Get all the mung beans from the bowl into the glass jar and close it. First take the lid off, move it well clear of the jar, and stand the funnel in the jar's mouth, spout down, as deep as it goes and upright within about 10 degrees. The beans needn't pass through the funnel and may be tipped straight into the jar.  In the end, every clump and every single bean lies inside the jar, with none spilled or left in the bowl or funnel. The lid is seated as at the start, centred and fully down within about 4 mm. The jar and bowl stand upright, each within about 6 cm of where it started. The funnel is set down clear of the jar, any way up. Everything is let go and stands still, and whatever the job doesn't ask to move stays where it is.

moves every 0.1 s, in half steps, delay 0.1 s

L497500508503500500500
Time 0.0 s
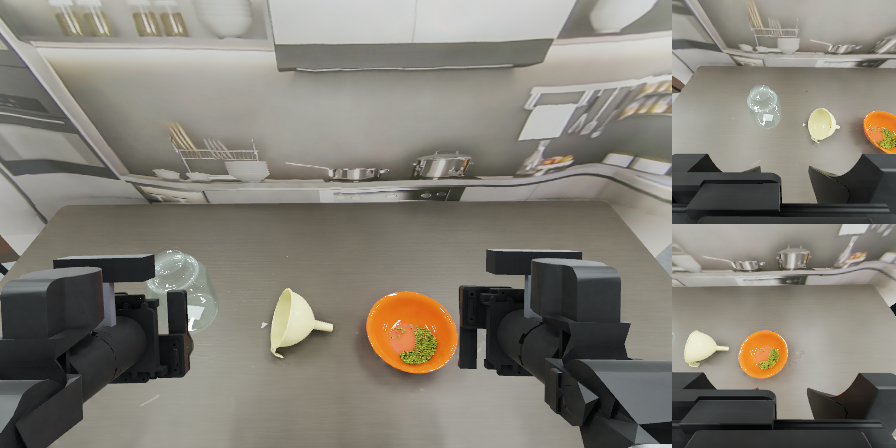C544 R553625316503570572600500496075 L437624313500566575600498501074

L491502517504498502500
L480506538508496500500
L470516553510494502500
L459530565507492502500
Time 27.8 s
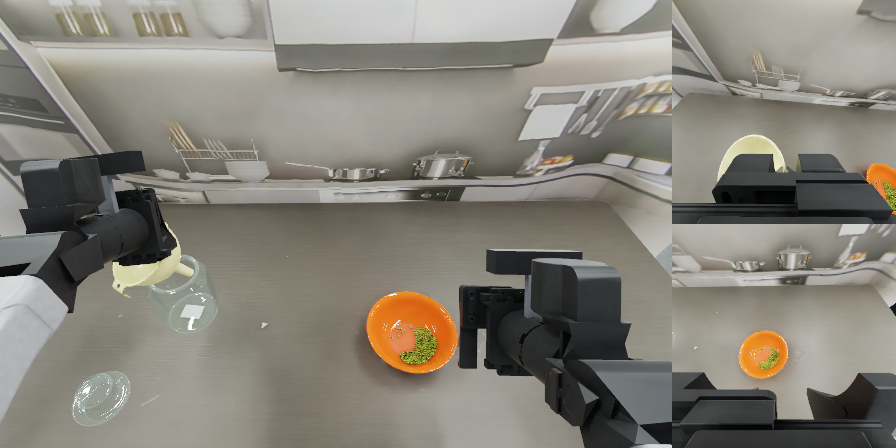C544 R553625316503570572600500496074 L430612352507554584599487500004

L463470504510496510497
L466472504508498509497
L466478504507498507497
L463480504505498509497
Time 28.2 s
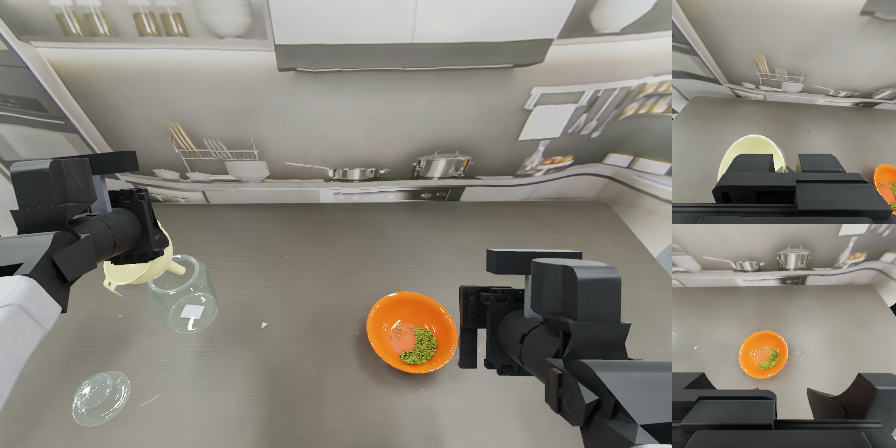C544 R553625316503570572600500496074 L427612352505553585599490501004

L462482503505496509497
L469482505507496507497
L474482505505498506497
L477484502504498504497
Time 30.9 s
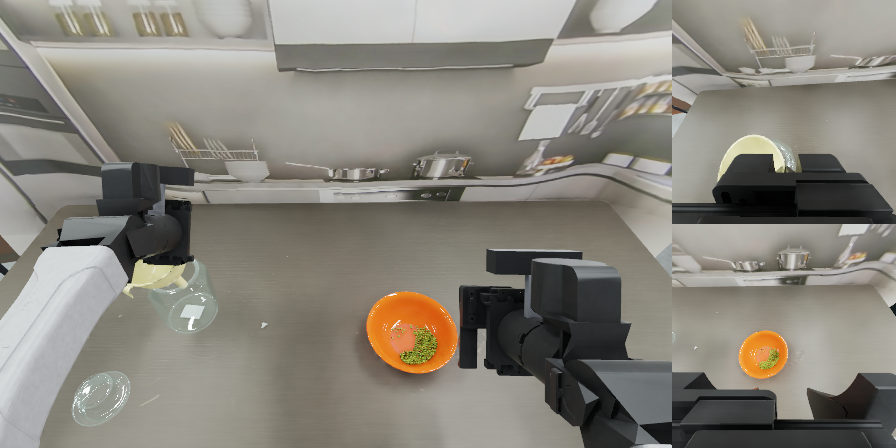C544 R553625316503570572600500496074 L428628360493566575600509502004

L511530512487500518497
L508530509487500515497
L508522509491500514497
L510514507494500511497
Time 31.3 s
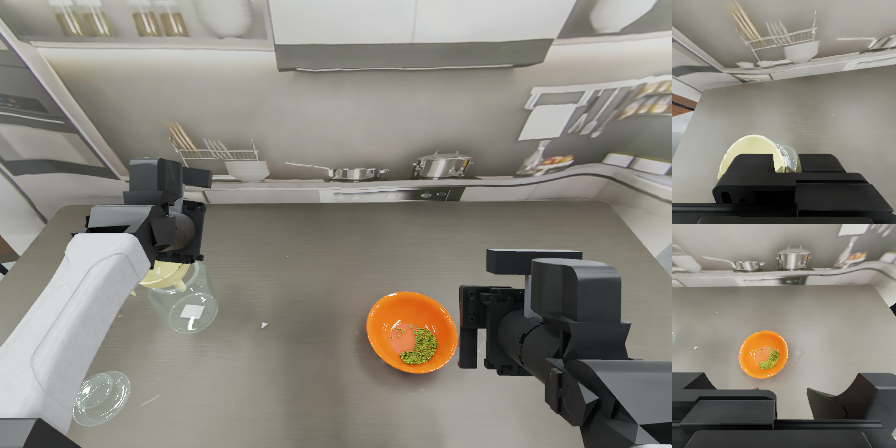C544 R553625316503570572600500496074 L429632362486571569598518501004

L510514505495500510497
L510516505494500508497
L510520505494500508497
L508520503496500507497
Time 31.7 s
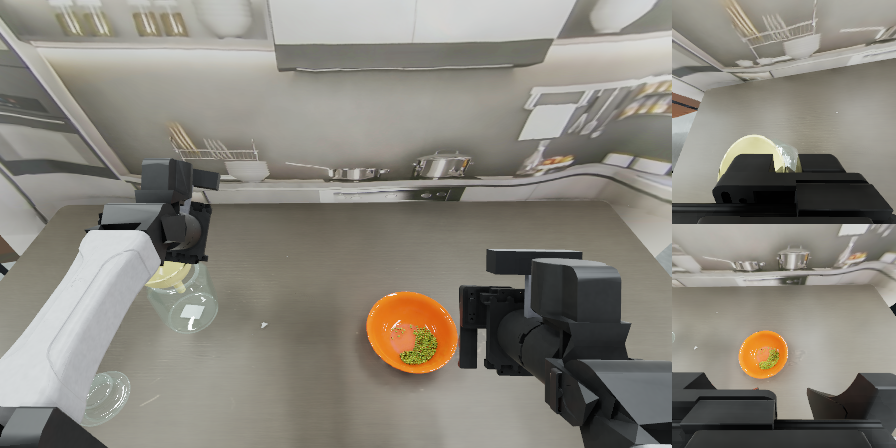C544 R553625316503570572600500496074 L429633363483572567597522501004

L507520502494502505497
L506516500
L506516500
L506514500
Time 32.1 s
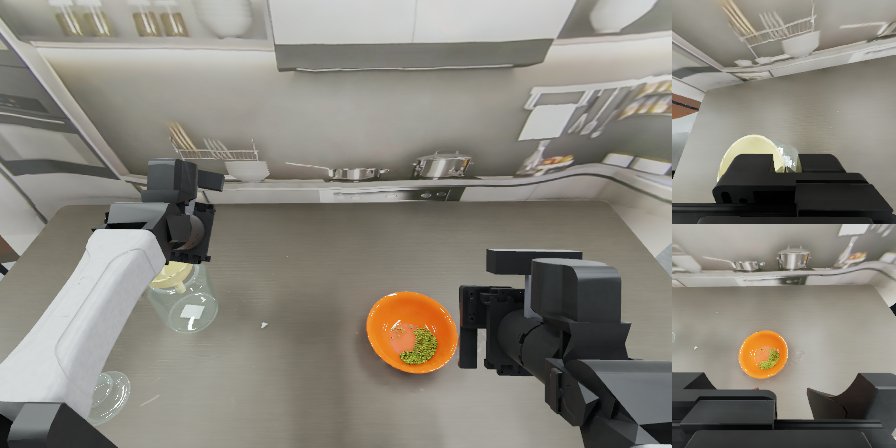C544 R553625316503570572600500496074 L429634363482573566597524501004

L506514500
L506514500
L506514500
L504512499
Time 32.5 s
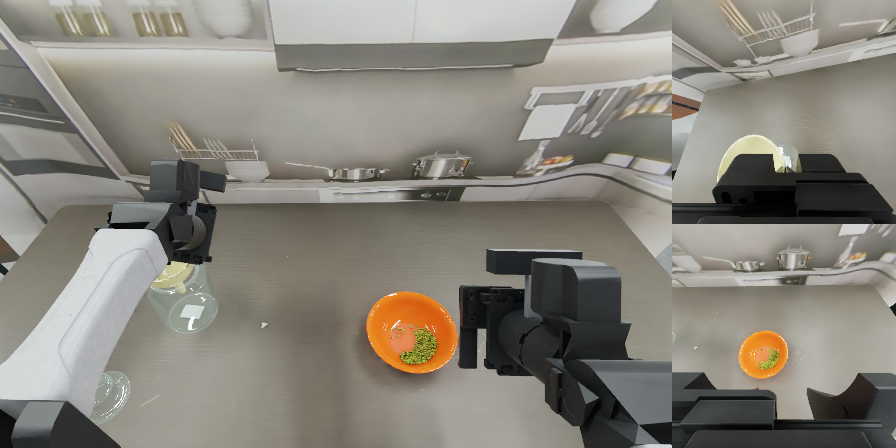C544 R553625316503570572600500496074 L430635363482573566597525500004

L501506499
L499504499
L499504499
L499504499
L499504499
L499504499
L499504499
L499504499
L499504499
L499504499
L499504499
L499504499500498500533
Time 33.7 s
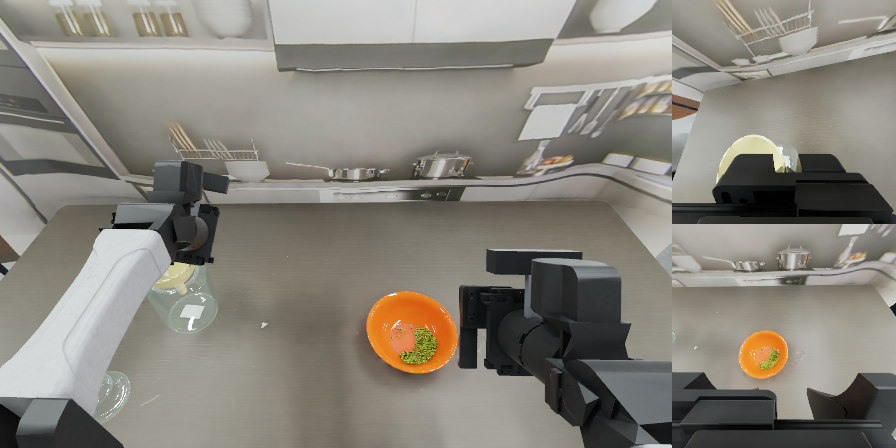C544 R553625316503570572600500496074 L430635363481573566597525499004

L499504499500498500533
L500504497500498500526
L501502499501500499505
hold
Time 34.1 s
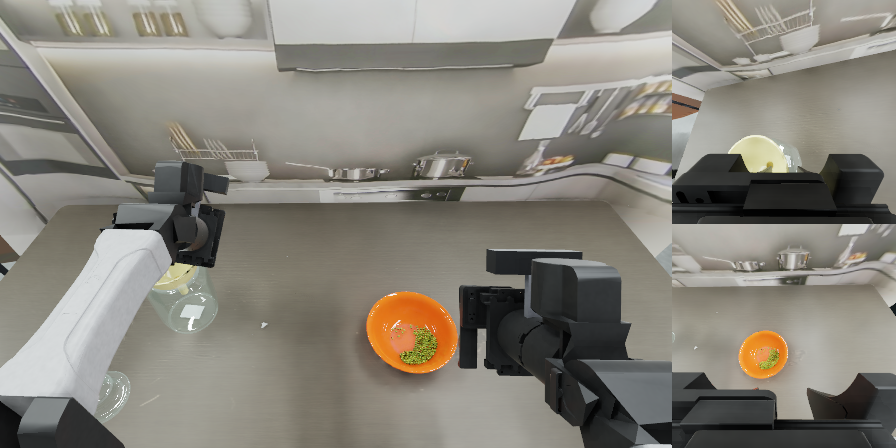C544 R553625316503570572600500496074 L430636363480574565597526500037

L503496500
L503490500
L503490500
L503488500
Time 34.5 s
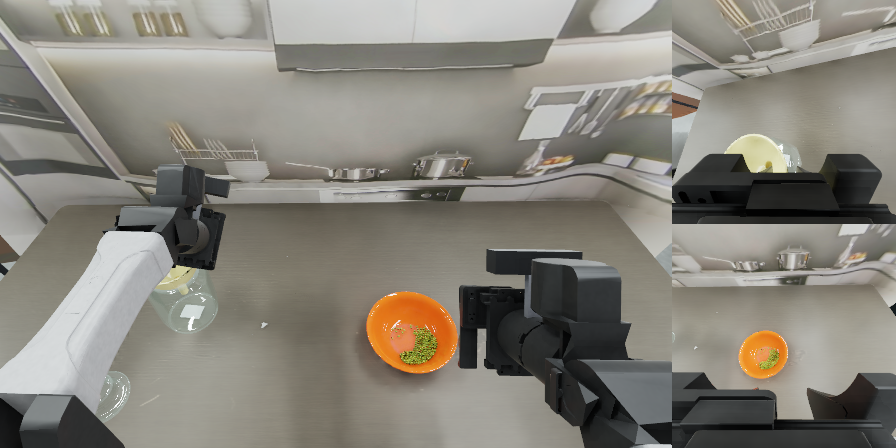C544 R553625316503570572600500496074 L430638363480574564597526500037

L503488500
L503488500
L503488500
L501490499
L501488499
L501490499
L501488499
L501488499
L501492499
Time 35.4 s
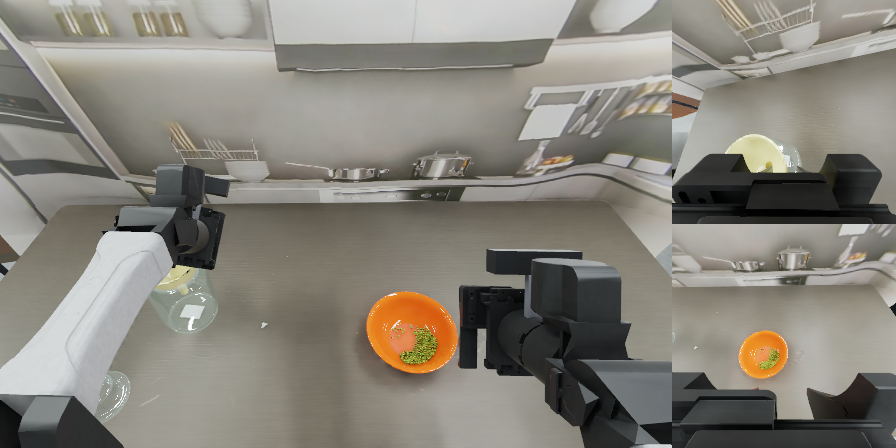C544 R553625316503570572600500496074 L430637363480573565597526500037

hold
hold
hold
hold
L500502500497500500464
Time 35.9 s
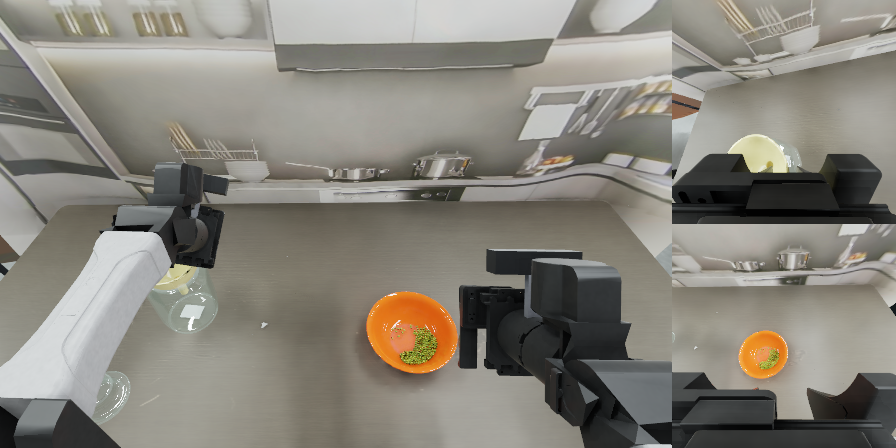C544 R553625316503570572600500496074 L430636363480573566597526500037

L500502500497500500464
L500500500500500500479
L498498504
L498498504
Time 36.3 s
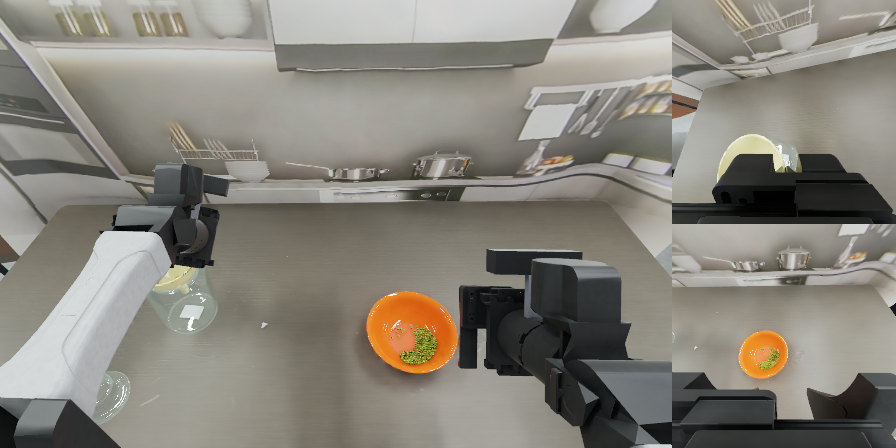C544 R553625316503570572600500496074 L430636363481574565597525500004

L498498504
L498494504
L500490503
L497476500507500499496
L496464498510500496497
L493450493516500491496
L491440487523500484496
L481440477528500477496
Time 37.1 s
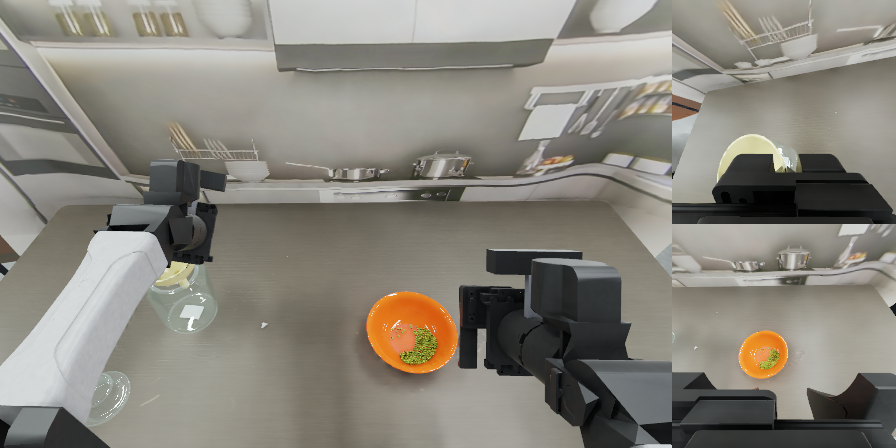C544 R553625316503570572600500496074 L430634363482572568597524501004

L473450468527500470496
L469456461525502468496
L473458457524504467496
L485448454518506470496
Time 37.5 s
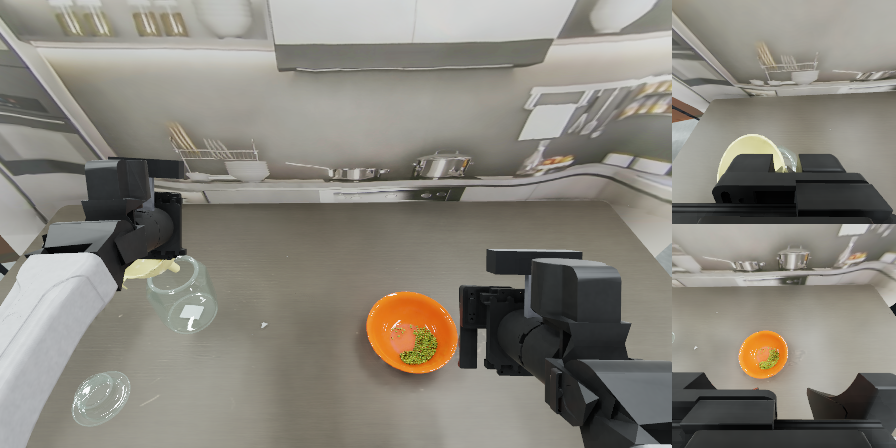C544 R553625316503570572600500496074 L425621360490557581599509506004

L496436452514508471496
L523438451510510469497
L544448448504510466496
L565482453500510462496
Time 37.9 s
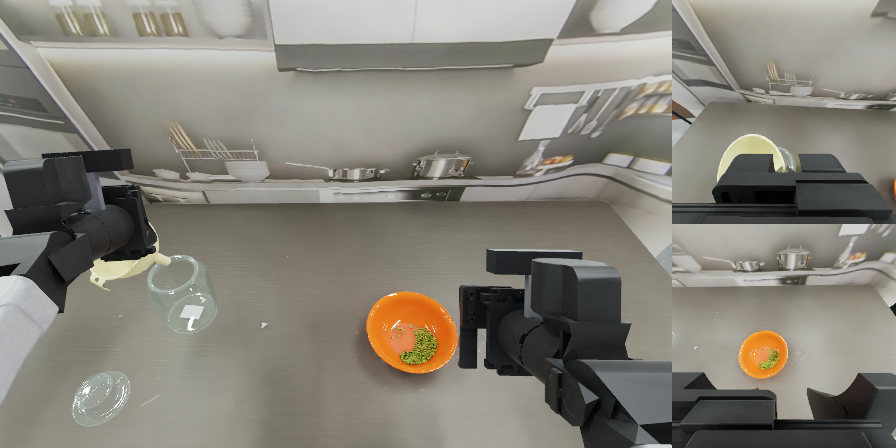C544 R553625316503570572600500496074 L424609352499551586600495504004

L577510456497508459497
L571530464493508463496
L575548469491508464496
L578556469491508464497
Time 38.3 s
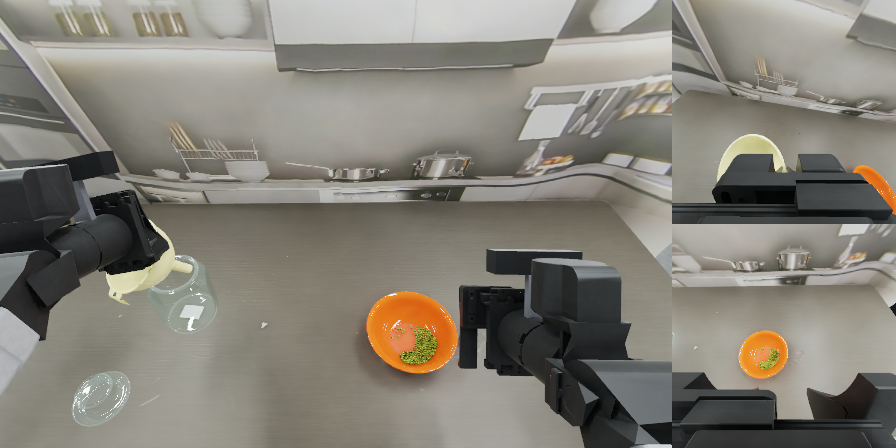C544 R553625316503570572600500496074 L432608346510549587597477502004

L576562462491508464496
L576562462491508464496
L575564460490508466496
L574566462487508466496
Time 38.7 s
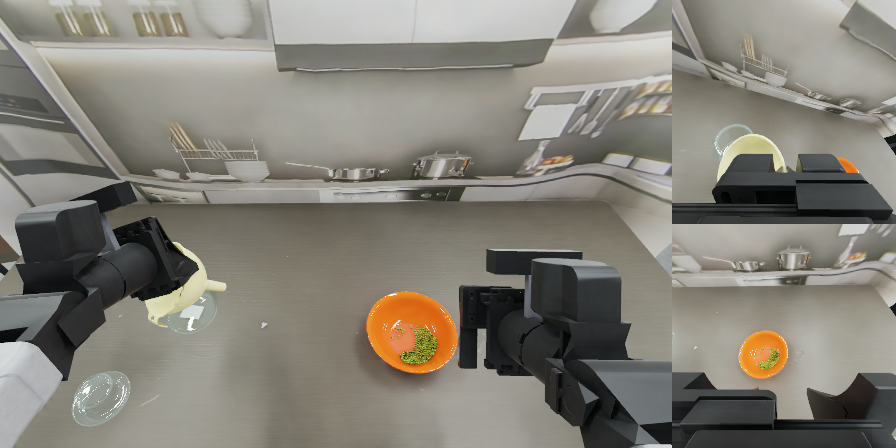C544 R553625316503570572600500496074 L442615342519548586593463500004

L574568462486508467496
L571570461486508467497
L572570460487508468496
L571572459484506468496
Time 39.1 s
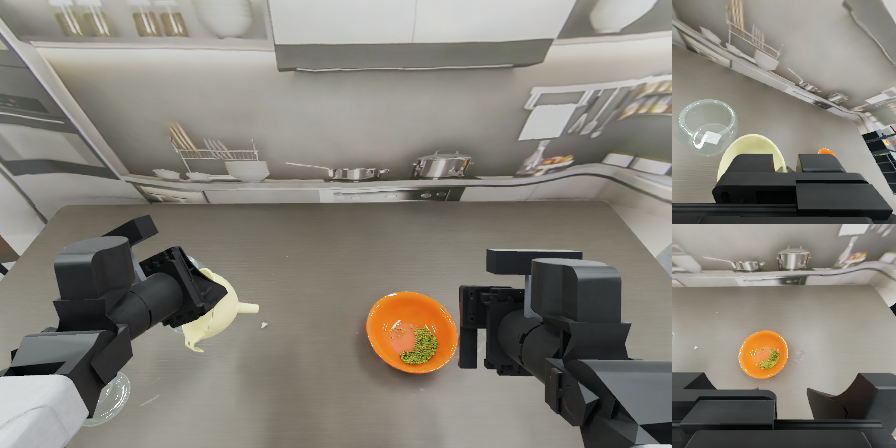C544 R553625316503570572600500496074 L452625337529547583586449498004

L569572457483506470496
L568572459483506470496
L564574460483506470496
L559572461483506472497
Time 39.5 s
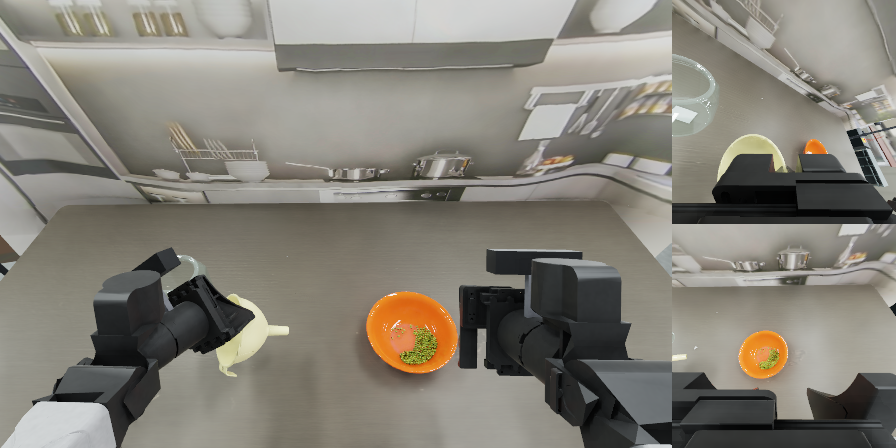C544 R553625316503570572600500496074 L464636332539545580577436499004

L549566465482506478497
L538564470484506482497
L526564478485504487496
L520568481483504491496
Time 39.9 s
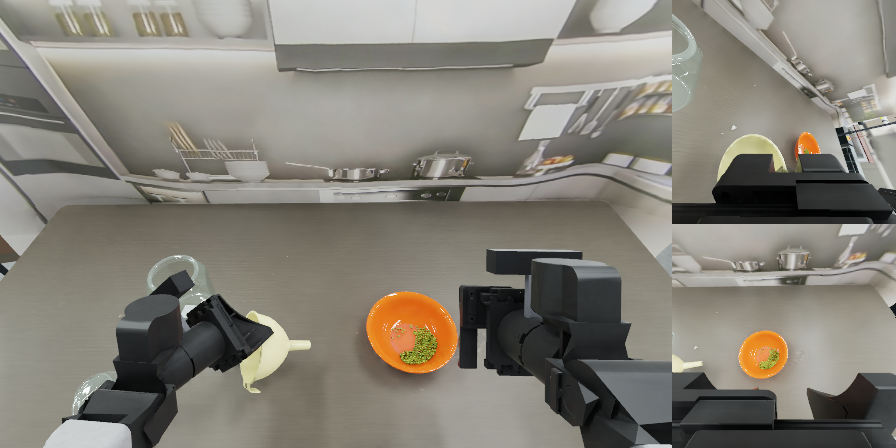C544 R553625316503570572600500496074 L470641329545543578570429498004

L518568481483504494496
L513562482486504497497
L510556485487504498497
L509554486489504500496
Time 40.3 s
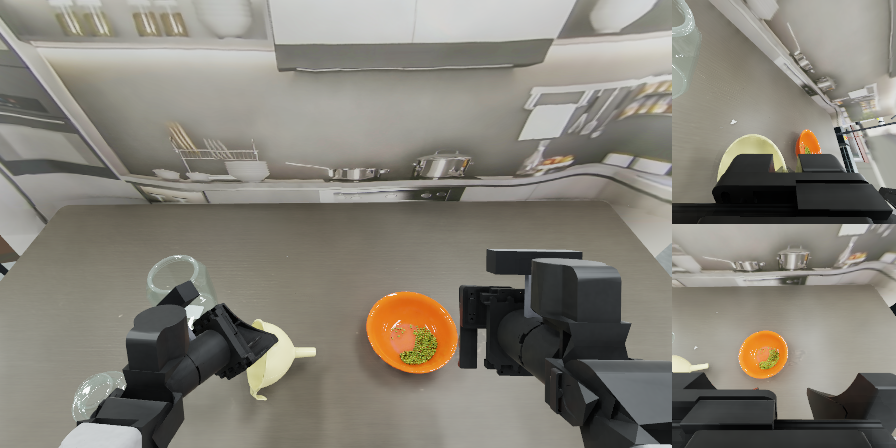C544 R553625316503570572600500496074 L471646328547542577567426500004

L509554486489504500496
L508550485489504500496
L509550483489504500496
L509548486489502500497
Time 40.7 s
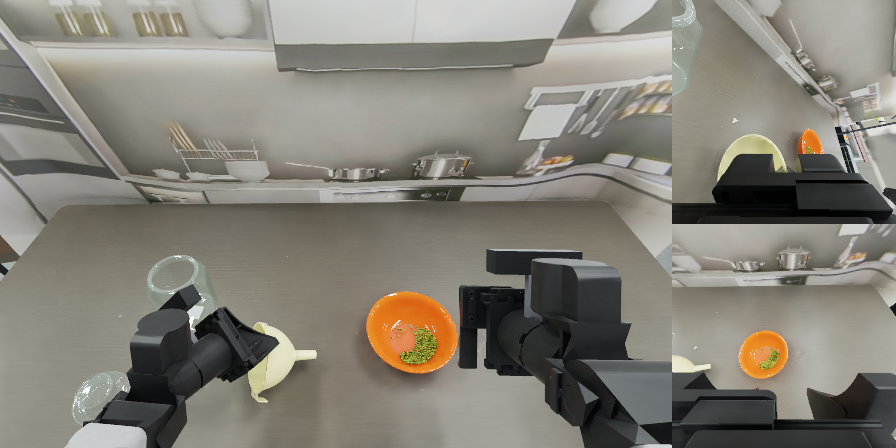C544 R553625316503570572600500496074 L471648328547542577567426500004

L509546486489502500497
L508544485489502500496
L506540486489502500496
L506540486489502500496
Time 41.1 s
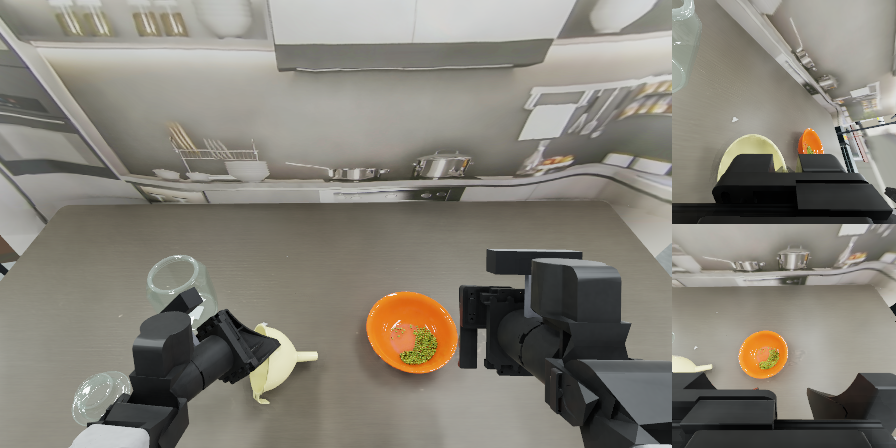C544 R553625316503570572600500496074 L472649328548542577567425500004

L506538486490502501497
L506538486490502501496
L505532487490502501496
L503518494494502500497
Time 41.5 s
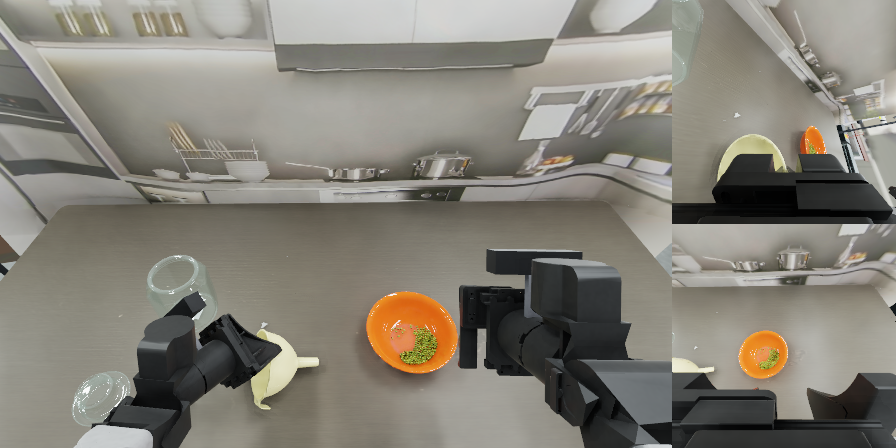C544 R553625316503570572600500496074 L472653326548545575567426502004

L501506499
hold
hold
hold
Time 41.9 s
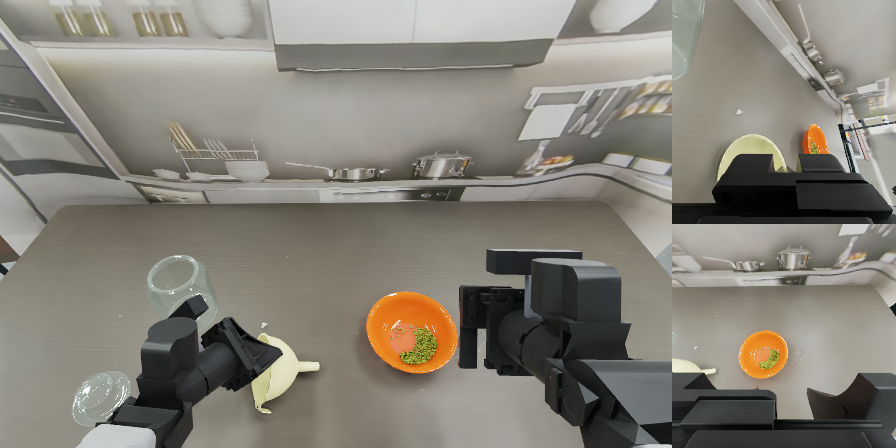C544 R553625316503570572600500496074 L473654326548546575567426503004

L500500500500500500540
L500500500500500500540
L500500500500500500533
L499500499500500500511
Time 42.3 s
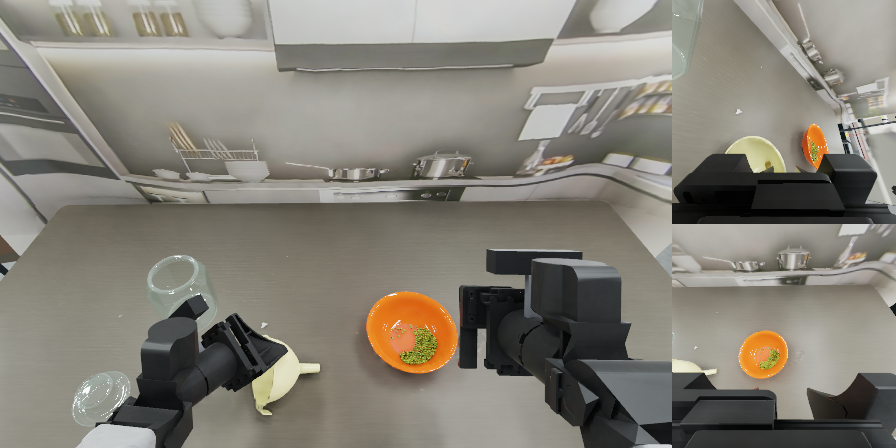C544 R553625316503570572600500496074 L473654326549546574567425502040

hold
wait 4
L494494497
L490488493
L478472482
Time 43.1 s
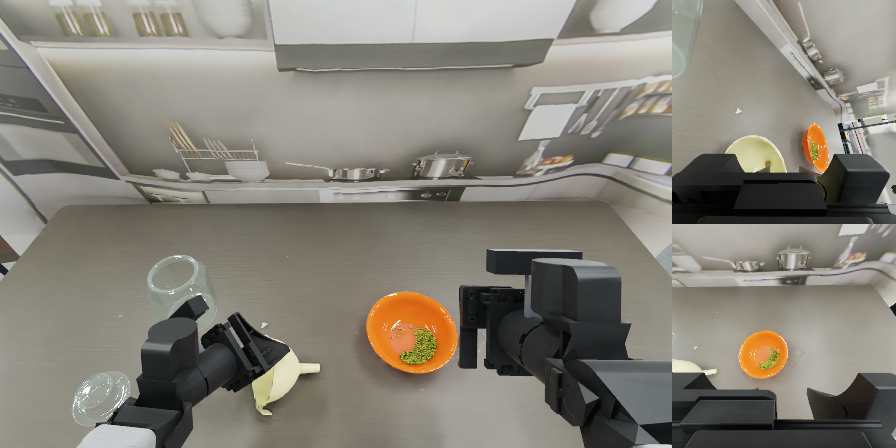C544 R553625316503570572600500496074 L473655325549546574567425503044

L467452473
L467428471507502502500
L474416469507504504500
L512418478501510504500
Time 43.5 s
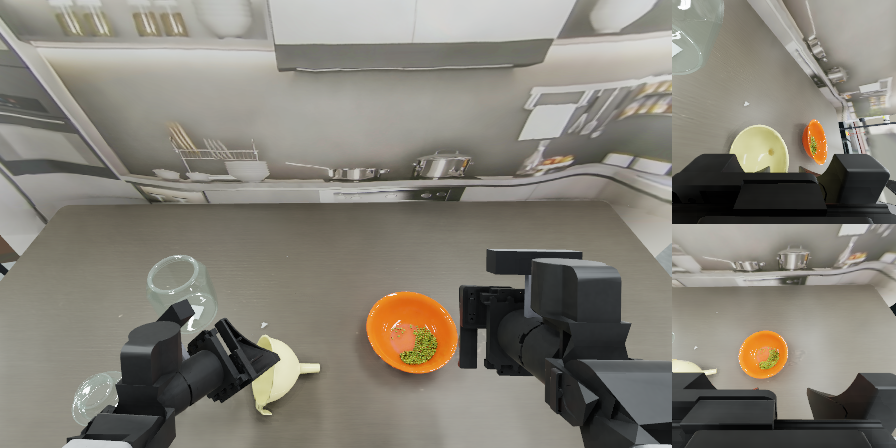C544 R553625316503570572600500496074 L469652319549551571566425508044

L540408499503514506500
L566416524505516506500
L581436534504516507500
L569464539500510508500
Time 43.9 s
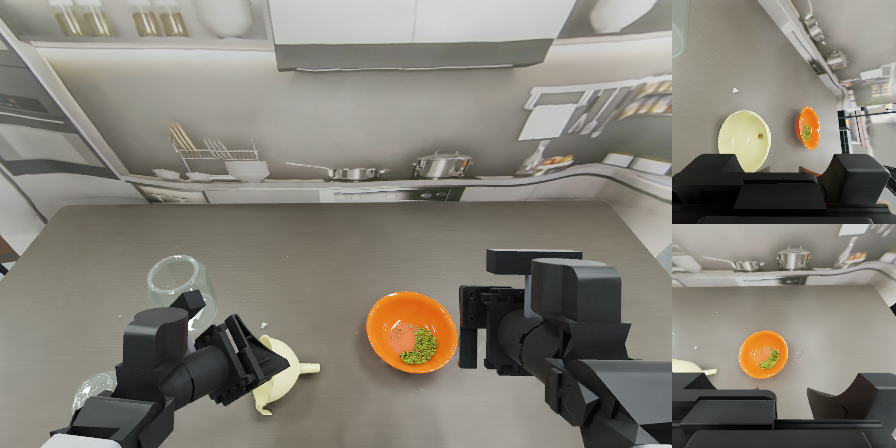C544 R553625316503570572600500496074 L477644315554557562568427507044

L561496545494504508500
L559508552494500508500
L557510556497500508500
L557514559498500507500
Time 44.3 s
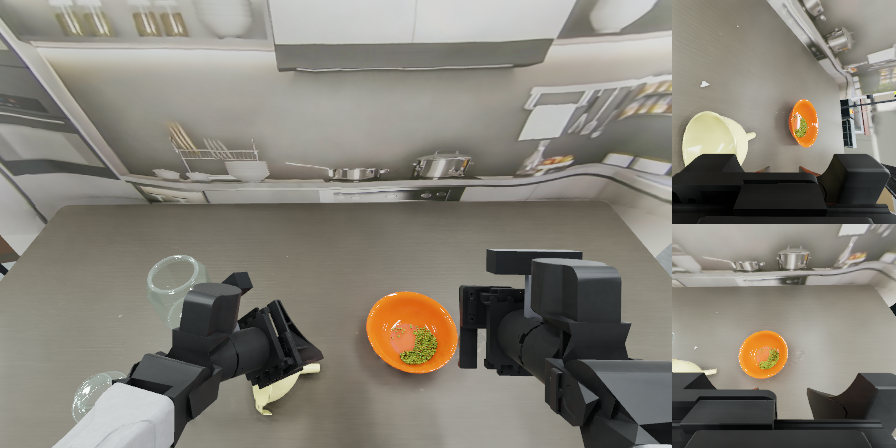C544 R553625316503570572600500496074 L489647318557563554571430507044

L554516561501500507500
L552514561501500507500
L536502551504498504500
L531496548506498503500
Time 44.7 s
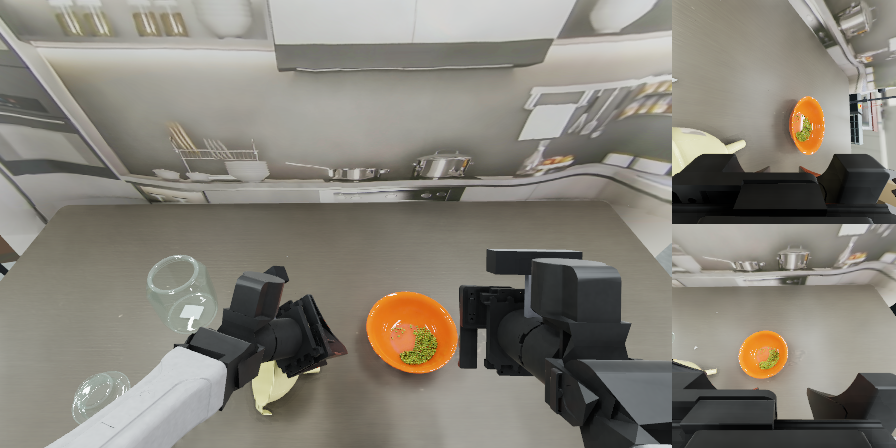C544 R553625316503570572600500496074 L498654324556567548574433508044

L528494545506498503500
L529496546506498503500
L525496539506498503500
L521494535506498503500
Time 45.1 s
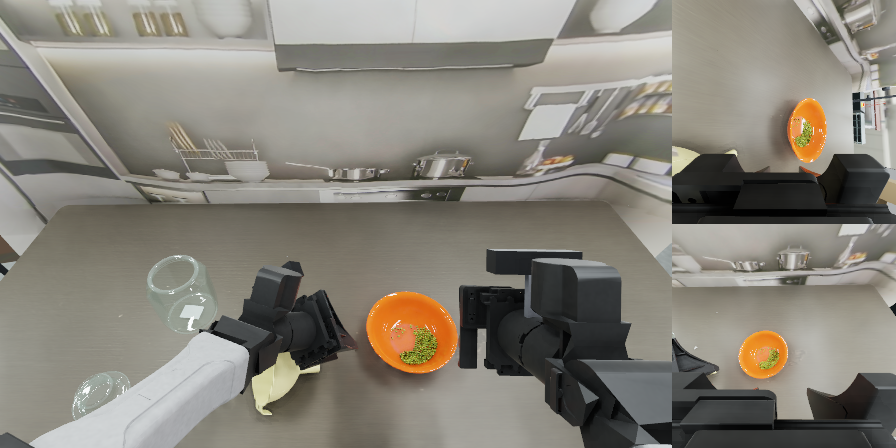C544 R553625316503570572600500496074 L502657328556569546575434508044

L519492535506498503500
L514486530507498502500
L513488529506498503500
L513488529506498503500
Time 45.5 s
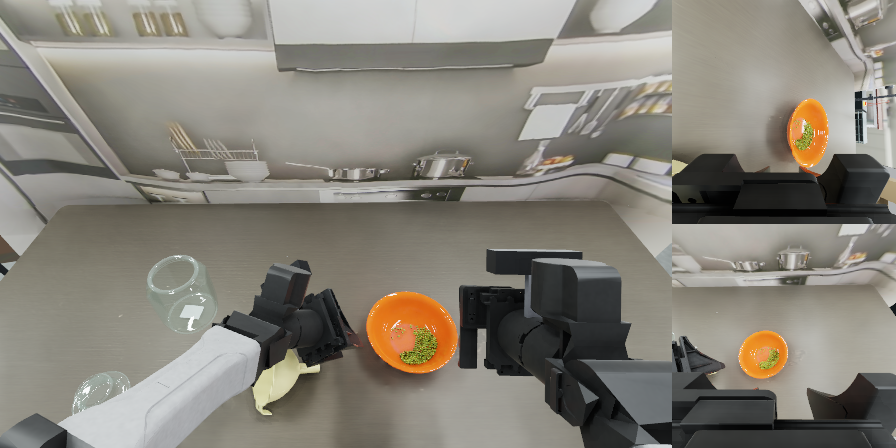C544 R553625316503570572600500496074 L504658329556569545575434508044

L516490532506498503500
L514490530506498503500
L512488527507496502500
L508484526507496502500
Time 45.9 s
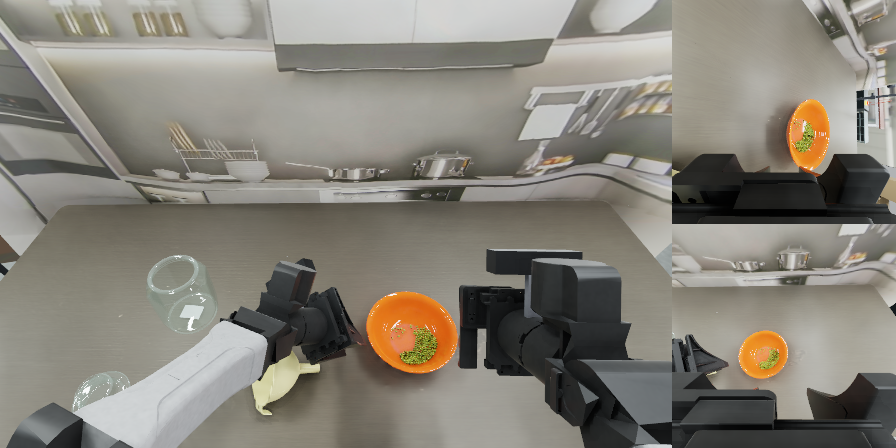C544 R553625316503570572600500496074 L505660330556570544576435508044

L506482524507496502500
L506482524508496500500
L506482524508496500500
L506482524507496502500
L505484520507498502500
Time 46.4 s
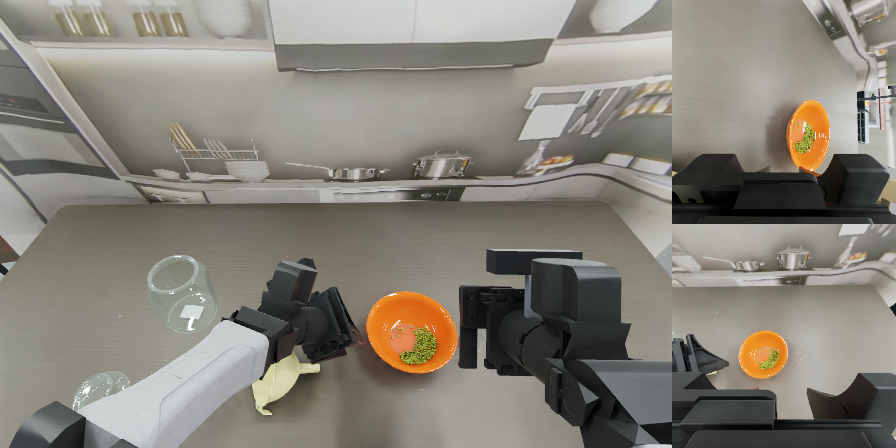C544 R553625316503570572600500496074 L506659331555570545576435508044

L504490513
hold
hold
hold
